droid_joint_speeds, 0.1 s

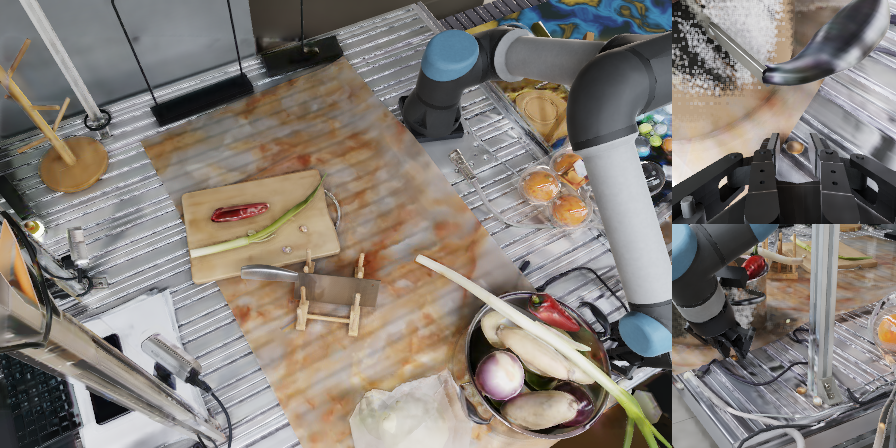R joints -167 -37 65 -91 -113 144, 642 188 24, -33 -47 -82, -82 58 0, 27. Camera 787 -430 1036, -45 11 -89, 17 98 4

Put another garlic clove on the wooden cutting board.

[0.00, 0.00, 0.02, -0.02, 0.00, 0.00, 0.68]
